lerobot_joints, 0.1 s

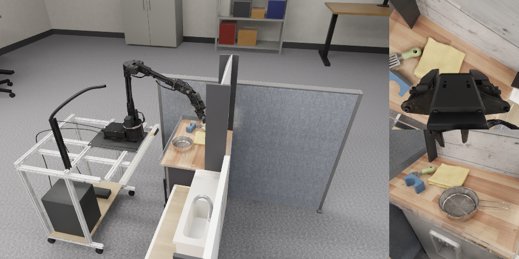R joints 6 6 22 3 43 -25, 341 56 133, 38 6 -92, 50 -85 15, 44. Camera 586 -1053 821, -21 81 -55, 97 24 0
{"j1.pos": 5.9, "j2.pos": 6.2, "j3.pos": 22.3, "j4.pos": 3.3, "j5.pos": 43.1, "j6.pos": -24.8, "grip.pos": 86}

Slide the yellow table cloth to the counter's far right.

{"j1.pos": 5.7, "j2.pos": 10.9, "j3.pos": 19.4, "j4.pos": 5.4, "j5.pos": 45.7, "j6.pos": -33.9, "grip.pos": 80}
